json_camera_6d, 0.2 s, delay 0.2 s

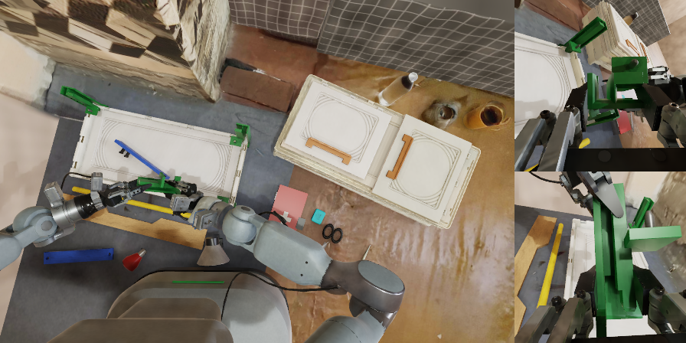R -289 45 897, -83 -34 45, 27 -94 -21, 31. L -334 35 868, 86 -36 36, 47 32 -82, 45. Camera 1137, -2 -9 -100
{"right": {"position": [-0.289, 0.045, 0.897], "rotation": [-0.493, 0.054, -0.869, 0.273, -0.938, -0.213], "gripper": 0.031}, "left": {"position": [-0.334, 0.035, 0.868], "rotation": [-0.182, -0.879, -0.441, 0.471, 0.316, -0.823], "gripper": 0.045}}

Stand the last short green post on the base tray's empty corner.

{"right": {"position": [-0.289, 0.045, 0.898], "rotation": [-0.495, 0.053, -0.867, 0.271, -0.939, -0.212], "gripper": 0.054}, "left": {"position": [-0.335, 0.034, 0.869], "rotation": [-0.182, -0.878, -0.442, 0.472, 0.316, -0.823], "gripper": 0.000}}
